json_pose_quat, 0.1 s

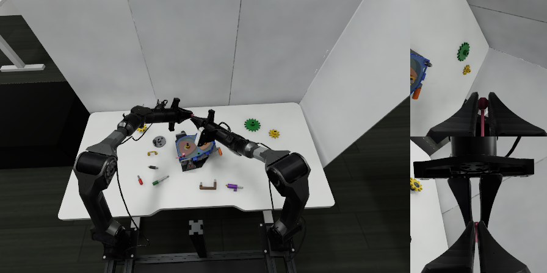R 415 7 252, 65 76 -7, 42 -28 86, 2. L 450 31 242, 38 -82 -44, 43 -26 86, 10. Camera -154 -43 970, 56 1 -83, -2 -100 -2
{"right": {"position": [0.415, 0.007, 0.252], "rotation": [0.060, 0.424, 0.596, 0.679], "gripper": 0.002}, "left": {"position": [0.450, 0.031, 0.242], "rotation": [0.530, 0.794, 0.296, 0.040], "gripper": 0.010}}

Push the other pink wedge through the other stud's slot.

{"right": {"gripper": 0.000}, "left": {"position": [0.451, 0.031, 0.242], "gripper": 0.000}}
